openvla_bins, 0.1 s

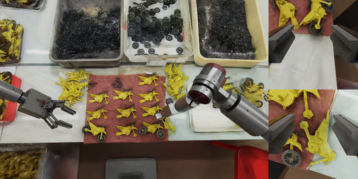R 144 124 792, -12 31 94, 95 -24 20, 52. L -273 129 719, 59 48 65, -3 82 -58, 51. Camera 820, 0 -31 -95

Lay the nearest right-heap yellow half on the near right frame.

128 128 129 128 127 128 162 128 128 128 128 128 128 161
